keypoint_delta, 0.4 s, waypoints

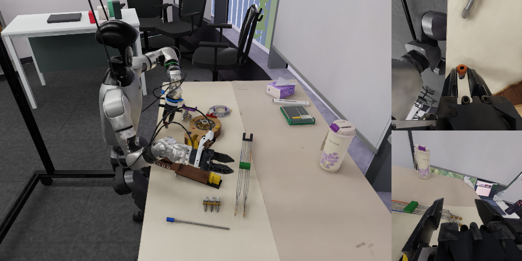R 107 601 642, 97 16 -16, -12 -25 -96, 61. L -135 734 1070, -29 94 -16, 93 32 19, 18. Camera 768, 0 59 81, 100 0 0

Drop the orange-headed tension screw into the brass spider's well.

R500500500501501504499499496 L528499513447476465482475463
